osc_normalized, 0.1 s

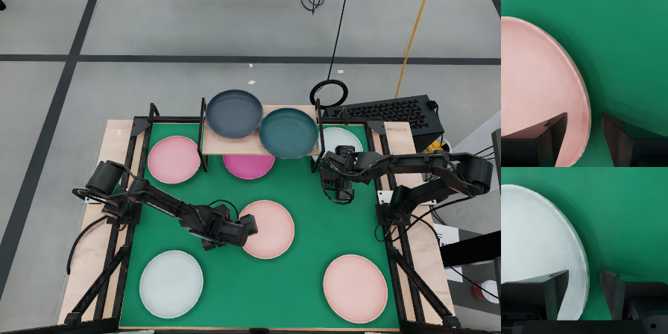R 148 -297 23, 40 -3 -92, -92 1 -40, 35. L -84 68 29, 9 -40 -91, -24 88 -41, 36. Camera -276 28 1013, 41 0 -91, 1 -100 0

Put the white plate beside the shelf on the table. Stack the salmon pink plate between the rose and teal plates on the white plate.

[0.000, 0.000, 0.000, -0.005, 0.006, -0.018, 0.09, 0.003, -0.002, 0.004, -0.004, 0.000, 0.001, 0.11]
